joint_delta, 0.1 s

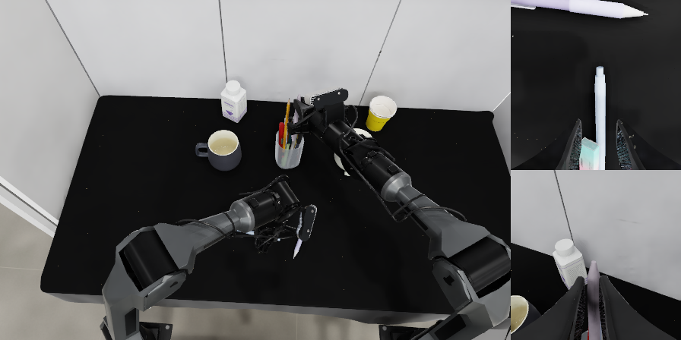R joints 27 101 -78 -4 0 9, 484 -46 242, 83 46 -31, 46 -88 -11, 9. L joints -55 109 -83 9 68 47, 247 21 57, 8 7 -99, -97 24 -6, 25. Camera -48 51 900, 48 0 -88, 2 -100 1

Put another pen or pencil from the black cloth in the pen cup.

R499503510503487497494 L499511496499500498501
